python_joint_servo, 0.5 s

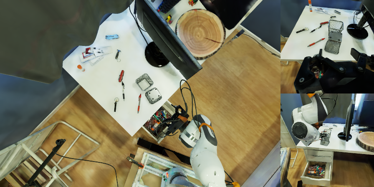R joints 9 3 6 -159 118 136 15, 388 219 168, 35 74 -58, 92 -38 8, 88. Camera 298 366 1474, 10 4 -99, 35 -94 0
arm.servo_j([0.150, 0.051, 0.113, -2.769, 2.055, 2.369, 0.254])
arm.gripper.move(0.088)

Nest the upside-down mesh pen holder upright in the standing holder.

arm.servo_j([0.198, 0.211, 0.153, -2.699, 2.426, 2.345, 0.129])
